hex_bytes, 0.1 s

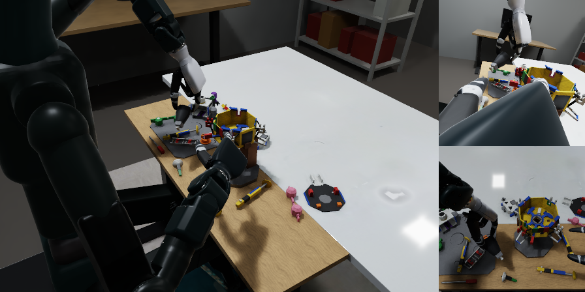R -19 534 771, -32 6 95, 92 -21 32, 61, tips -25 38 215, -19 113 209, -28 67 143, -46 80 131, -69 90 130. L -111 563 980, -21 94 -26, 96 25 12, 43, tips 5 61 219, 0 123 214, 16 74 153, 34 84 140, 58 94 142. Camera 747, 0 58 81, 100 1 0

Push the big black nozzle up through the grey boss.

8AD7FC8BA8B886D8574C28008008008008008008008008008008008008008008007F87B371E79988D8B0FFF800800800800800800800800800800800800800800800
